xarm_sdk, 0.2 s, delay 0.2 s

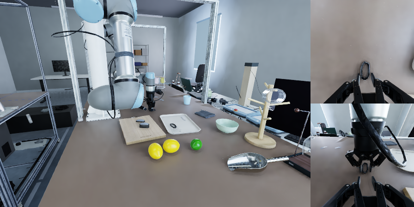R 328 -74 36, 81 13 -57, 16 -99 0, 42. L 388 -66 16, 0 0 -100, 16 -99 0, 42. Camera 49 -1247 464, 29 91 -31, 95 -31 0
right.set_servo_cartesian([328.5, -74.4, 35.9, -179.5, -55.2, 8.7])
right.set_gripper_position(408)
left.set_servo_cartesian([388.0, -66.0, 15.6, 179.8, -0.1, 8.9])
left.set_gripper_position(402)

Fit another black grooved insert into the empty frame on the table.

right.set_servo_cartesian([328.4, -74.2, 35.9, -179.6, -55.2, 8.8])
right.set_gripper_position(405)
left.set_servo_cartesian([387.0, -57.0, 47.3, 179.8, -0.1, 8.9])
left.set_gripper_position(392)
